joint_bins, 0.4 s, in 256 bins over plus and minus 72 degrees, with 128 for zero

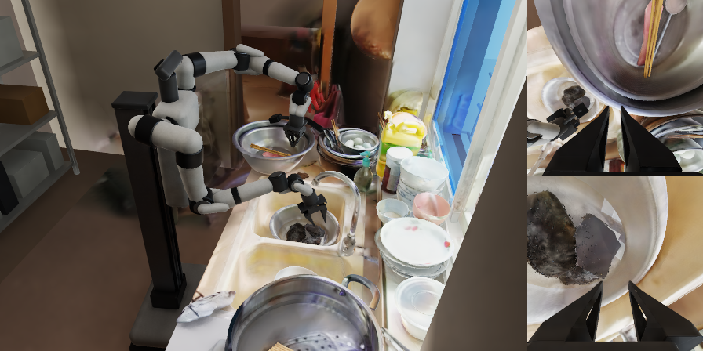R joints 8 -5 -21 -109 -115 -1 -86, 524 -63 101, 39 -16 -91, 89 31 33, 40. L joints -76 47 -67 -84 -47 -80 -47, 409 188 291, -4 2 -100, 35 94 0, 17. Camera 444 -1289 1143, -9 82 -56, 99 11 0

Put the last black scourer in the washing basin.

126 129 126 110 130 123 109 114 128 128 128 128 128 128 128 51
